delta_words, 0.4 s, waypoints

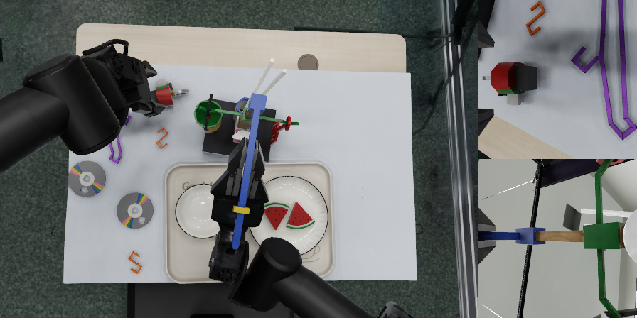R 60 552 43, 13 -57 81, -99 0 16, 10. L -113 784 184, 33 94 9, -24 -1 97, 64. Camera 867, 8 100 6, 100 -8 0

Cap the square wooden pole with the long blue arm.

R right 0 open 13 L right 0 tipaway 0 close 1
